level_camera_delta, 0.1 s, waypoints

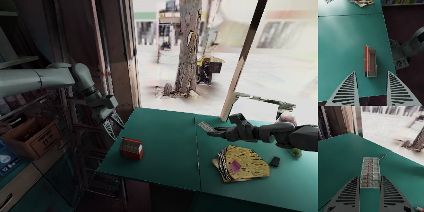R 329 555 572, -43 61 67, 84 0 55, 59. L -211 485 487, 39 91 -11, -26 -1 -97, 83. Base. Camera 644, 0 54 84, 100 0 0

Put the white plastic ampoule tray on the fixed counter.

R532508518500522500494 L491504507503500500501 B500500500
